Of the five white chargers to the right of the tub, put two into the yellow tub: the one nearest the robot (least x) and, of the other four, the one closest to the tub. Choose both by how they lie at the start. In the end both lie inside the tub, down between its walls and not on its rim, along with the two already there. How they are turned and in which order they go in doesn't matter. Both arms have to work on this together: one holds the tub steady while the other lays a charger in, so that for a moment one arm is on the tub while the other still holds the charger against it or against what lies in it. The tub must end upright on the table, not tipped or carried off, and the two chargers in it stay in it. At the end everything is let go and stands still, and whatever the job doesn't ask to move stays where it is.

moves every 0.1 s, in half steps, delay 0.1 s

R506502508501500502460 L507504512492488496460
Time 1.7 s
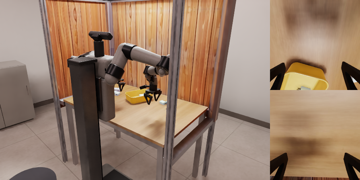C520 R534650583498600499563502578089e545562507 L465647641499600501422499563089e381588632

R513506513501500502460 L510510525485476494460
R523510525503502503469 L512512534482466491460e504484505
R522512534504502507489 L514510530481466490479e499476506
R531516542506502508500e507510525 L508508532485468491495
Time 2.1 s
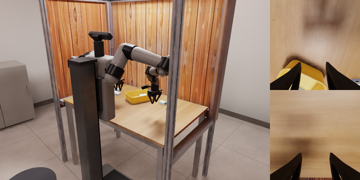C520 R539652586497600501564501576043e545563509 L468649644506599489414510550036e382588632

R535518546508502509500e509514526 L508506538487466490500
R540516550508504509500 L508508529483466488500
R540514555509504508500 L503516526483466488500
R535522549509504511500 L503516526484466487500
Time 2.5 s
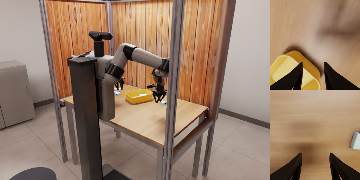C520 R548655595493600507567500574043e547567513 L471650649518596480407523528033e381587632

R531524547509504514500 L501514527484466487500
R536520548507504512500 L500514528486466489500
R535520549508504509500 L501514527487466487500
R531520547508502509500 L503514526489468486500
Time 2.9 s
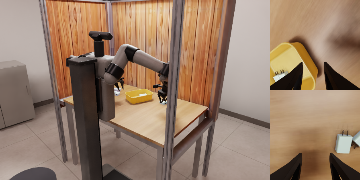C520 R556658604488598513570500571043e548573518 L473651653531592476406534506033e379587631

R523518541508502509500 L500516526490472488500
R516514529504500507500 L498514520492478494500
R512510524502500506500 L499510521494478492500
R513508523 L502508524495480491500
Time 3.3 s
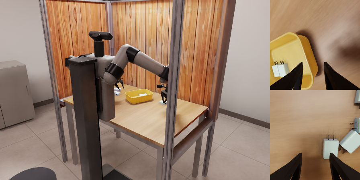C520 R563662612483597518572500569043e549579523 L475653657546585476411543485033e377587630

R514506520504498502500 L498512523496482493500
R507504515 L498510517495484494500
R503504510 L500508516496486495500
R502502509 L498508520497488497500
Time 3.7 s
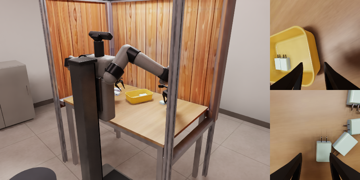C520 R566663615482596520573499569043e548581526 L476654659554581478416548474033e377587629

R502500509 L497508518499488496500
R502502506501500502500 L498508517499488496500
R504500505 L500508513497490497500
R502502506 L500506513497490497500
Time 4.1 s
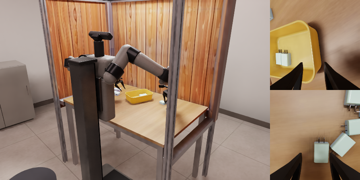C520 R566663616482596520573499568043e548582527 L477655662558579481420551468033e376588629

R501502507 L499506514499490496500
R498500504 L498506510499494498500
L496506508
L496502508
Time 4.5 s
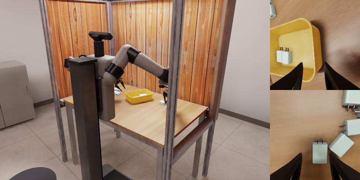C520 R567663617482596521573499568043e548582528 L477655663560578482422552465033e376589628

L495502507
L495504507
L495504507
L495502507
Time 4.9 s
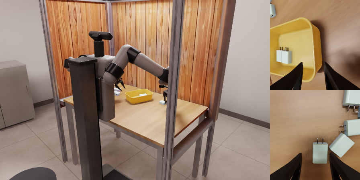C520 R567663617481596521573500568043e548583528 L477656663560578482422552464033e376589628

hold
hold
R518510488495500497500 L505514503
R537520475491502492500 L512526508
R544536472487504487500 L523534507500498500500
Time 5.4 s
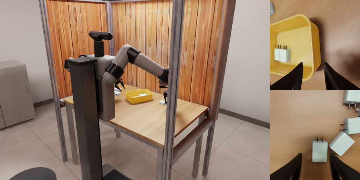C520 R569664616483597519573500569043e548583528 L477658664559578483422551463033e377591628

R532542476487502487500 L527530504
R519544482488500492500 L527522504
R507528489493500498500 L517510505
R501526494 L517508499
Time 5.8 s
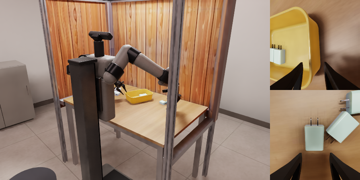C520 R577671611491599512574499567043e548585530 L480664666559579483422550462033e380601626

R497528500 L517512496
R496530498 L518516493
R497524500 L516510495
R500516503 L512506498
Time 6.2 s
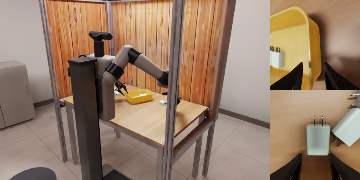C520 R576676610489599510574501568043e547587531 L483668665559579483423551462033e382604626

R501512504 L510502500
R501512504 L507504496
R501510504 L509502495
R500510503 L509502495
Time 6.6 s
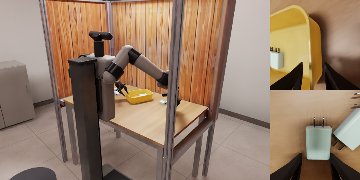C520 R576679610489599510574501568043e547589532 L484669665560579484423551462033e384606626

R500510503 L509502498
R501510502 L507502499
R501506504502500499460 L506500498502502499475
R501502504502500499460 L505498496502502499475
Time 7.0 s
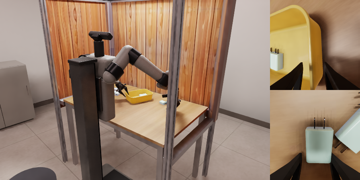C520 R576681610489599510574501568039e546590532 L485670665560579484423551462027e384607626

R501500504502500499466 L503496497502502499486
R501500502500500500466 L503498497
R501500502500500500466
L503498497
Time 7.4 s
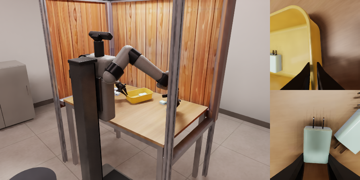C520 R576681610490599510573501568034e546590533 L485670665560579484423551462010e384607625

L502498496
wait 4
R500482500 L501498502
R498464501 L503496500498500501500
R492440509 L503498500497498503500
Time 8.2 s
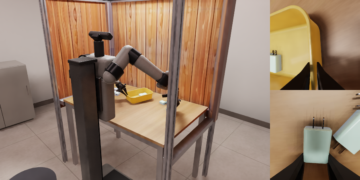C520 R576679611490599511573500568034e547589533 L485670665559579484422551463010e385607626

R486428509 L503498503497498505500
R485438507 L503498503
R471452516498506501490 L503498503
R456464523497508503490 L502498506
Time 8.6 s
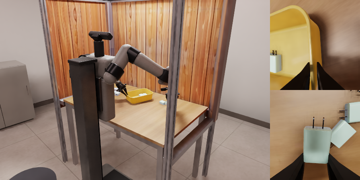C520 R573667615491599511573499568034e548583532 L485670664558580483421549463010e385607626

R441464532495504504490 L502498506
R459474526 L501498504
R456482531500502503490
R446490531498506504490
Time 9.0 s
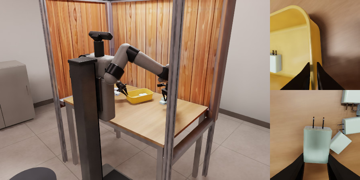C520 R566661620491599510575500566034e547581535 L486670664558580482421549462010e385607626

R429492543497504505490
R447490533
R453492531498502504490
R450498530497508503490
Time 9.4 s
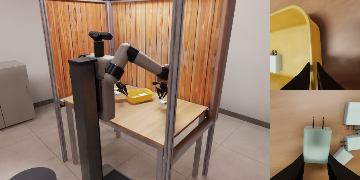C520 R556659627489599509577503564034e546583541 L486670665558580483421549462010e385607626

R430502541497506505490
R447500530
R456498528498504504490
R454500529497508503490
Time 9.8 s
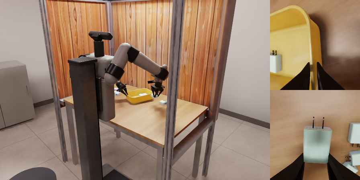C520 R545659633487599508579505562034e543585548 L486670665558580483421549462010e385607626

R436500542498506504490
R448498532
R455502527497504503490
R453504531496508501490
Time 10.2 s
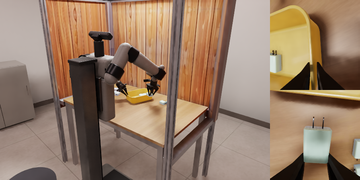C520 R535659640484598507580509559034e539587556 L486670665558580483421549462010e385607626

R436502542497506503490
R448496532
R457500527
R457504530497506500490
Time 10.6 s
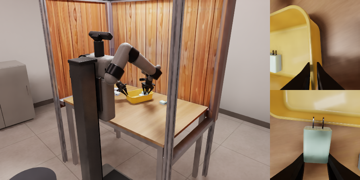C520 R525659647483598507582511557034e534588564 L486670665558580483421549462010e385607626

R440502541497506503490
R450498530
R454504529498504501490
R454514532498508501490
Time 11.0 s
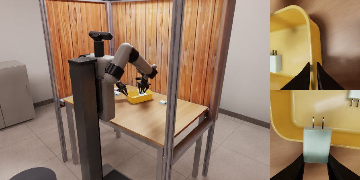C520 R516659653482598505583512555034e527589572 L486670665558580483421549462010e385607626

R438516541498506504490
R450506528
R466524522
R474544521500504500490
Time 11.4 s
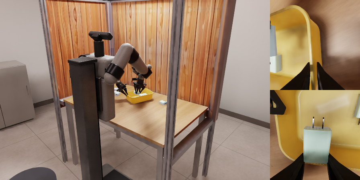C520 R508662660481598505584513552034e519591579 L486670665558580483421549462010e385607626

R467556517
R466534515
R482526510
R497528505
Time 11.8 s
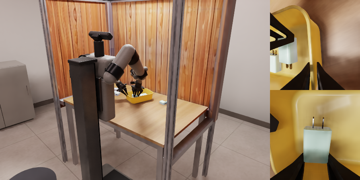C520 R503671662481598505585514551034e512594582 L486670665558580483421549462010e385607626

R498530501
R497526500
R497518503
R497508503
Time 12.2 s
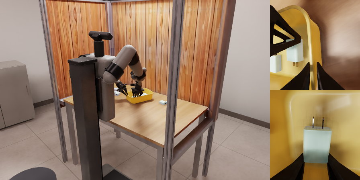C520 R503677663482598505585514551034e510595583 L486670665558580483421549462010e385607626

R497508500
R500508503
R498512501e492496506
R498510501
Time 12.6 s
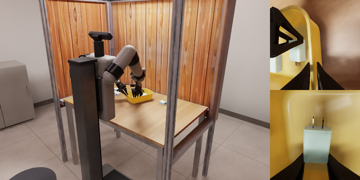C520 R503679663482598505585513551034e509595584 L485670665558580483421548462010e385607626

R497510500
R499510498
R500508497
R500508497
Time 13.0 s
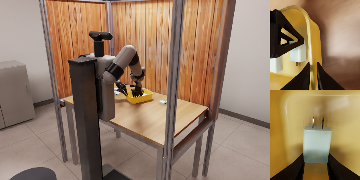C520 R503680664482598505585513551034e508595585 L485670665557580482421548462010e385607626

R501508494
R501508494
R499506496
R498506494
R501506494
R499504496
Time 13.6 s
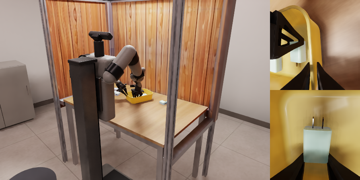C520 R503680664482598506585513551034e508595585 L485670665557580482421548462010e385607626

R499504496
R500504497
R500504497
R499504496
R499504496
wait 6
R500498497498502501514
R500494497498502501514
R502478499498502501513
R505458503
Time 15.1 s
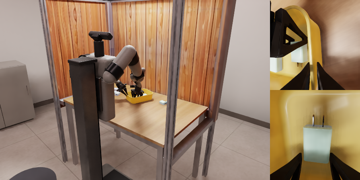C520 R503680663481598505586514550045e509595584 L485670665558580483421548462010e385607626

R515428506
R529410504504498499500
R566416498512496498509
R592430492517496499509
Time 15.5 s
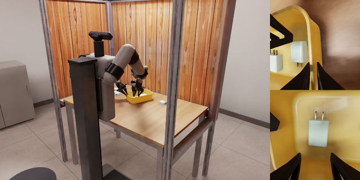C520 R505668663479598507585515551048e515592581 L485670665558580483421548462010e385607626

R602458486516496500506
R591476488515496503500
R577478494517496502500
R571480496518496503500
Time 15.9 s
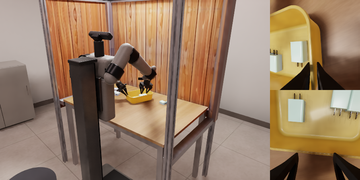C520 R522661660478596516583510555055e528591571 L485670665558580483421548462010e385607626

R575488493518494503500
R578492491517496505500
R575492491517496505500
R572492493517494505500
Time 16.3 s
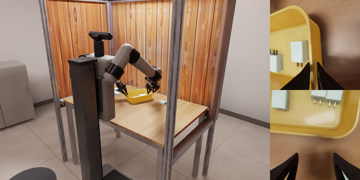C520 R537661659474593527581506558055e535592562 L485670665558580483421548462010e385607626

R572494493517494505500
R544492497510498502500
R539498494507498502500
R537496501510496502500
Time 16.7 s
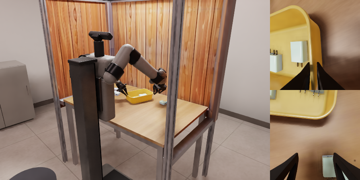C520 R549661657471590534580503560055e538593557 L485670665558580483421548462010e385607626

R542496501508498501500
R538496500507498499500
R530494502506496501500
R523492502
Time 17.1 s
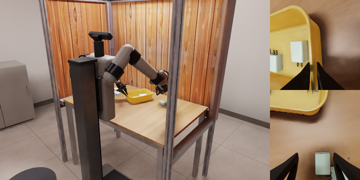C520 R555662656468587538579502562055e538594557 L485670665558580483421548462010e385607626

R515494503504498499500
R506494511506498498500
R506498511
R506498508504498499500
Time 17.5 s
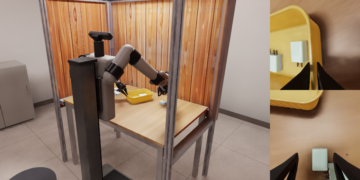C520 R558664655468587538579502562055e538594556 L485670665558580483421548462010e385607626

R503494510506496501500
R506494511
R506494511
R502490512
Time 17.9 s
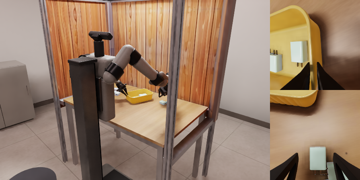C520 R559666654467586539578502562055e538595557 L485670665558580483421548462010e385607626

R499488511
R499486511
R500486510
R502486512
R502484512
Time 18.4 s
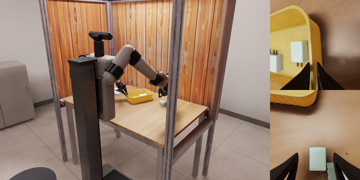C520 R559667655467586539578502562055e538595557 L485670665558580483421548462010e385607626

R499488508
R499490506
R500494503
hold
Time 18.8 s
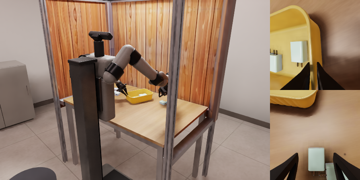C520 R560666655467586540578501562055e538595558 L485670665558580483421548462010e385607626

hold
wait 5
R501520502502500499505
R500540503502500499505
R498534501
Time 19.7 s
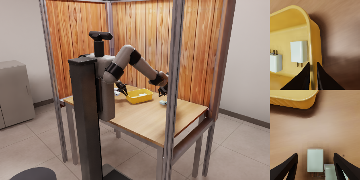C520 R560666656467586540577500563057e537595558 L485670665558580483421548462010e385607626

R494534499
R500530503
R500530503
R496528501
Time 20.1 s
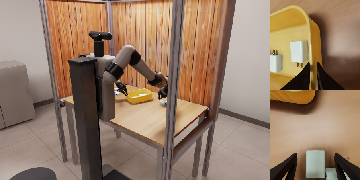C520 R559672656467586540577500563058e535597561 L485670665558580483421548462010e385607626

R497524500
R501518502
R501516502
R498516501
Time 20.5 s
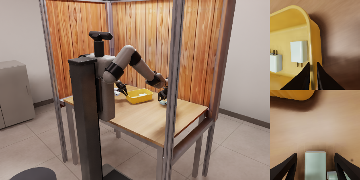C520 R559676656467586540577500563058e533598563 L485670665558580483421548462010e385607626

R498516501
R498516501
R497514500
R497510500500500500460
